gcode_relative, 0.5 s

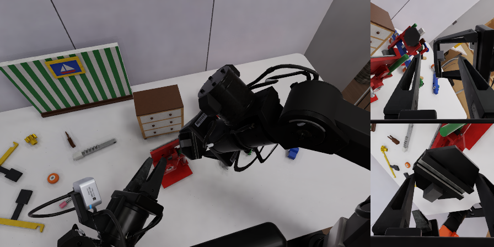R 271 -53 222, 40 41 -82, -63 -53 -57, 66. L 235 36 248, 80 -61 4, -42 -50 76, 41. Camera 58 25 663, 51 -13 -85, -26 -97 0

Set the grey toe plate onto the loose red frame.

T1 G91 G1 X-5.5 Y11.8 Z7.3 A1.5 B-0.9 C1.2 S25.1
T2 G91 G1 X-4.6 Y-14.6 Z-2.3 A-1.6 B0.9 C-1.0 S40.9
